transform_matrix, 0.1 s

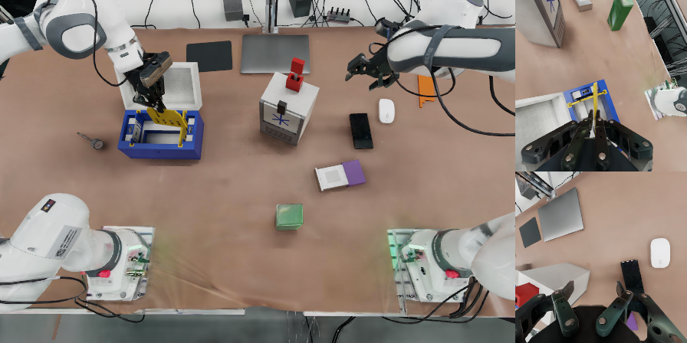R 523 -286 213, 9 31 -95, -19 -93 -32, 85. L 440 364 220, -31 -16 -94, -91 33 24, 6. Camera -16 32 933, 31 2 -95, 0 -100 -2
right matrix: 0.976 -0.195 0.092 0.523 -0.214 -0.927 0.307 -0.286 0.026 -0.320 -0.947 0.213; gripper: 0.085
left matrix: -0.275 -0.911 -0.307 0.440 -0.928 0.335 -0.163 0.364 0.251 0.240 -0.938 0.220; gripper: 0.006

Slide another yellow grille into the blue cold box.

right matrix: 0.982 -0.174 0.075 0.545 -0.188 -0.933 0.306 -0.314 0.017 -0.315 -0.949 0.200
left matrix: -0.416 -0.868 -0.270 0.436 -0.873 0.465 -0.149 0.382 0.255 0.173 -0.951 0.219; gripper: 0.000
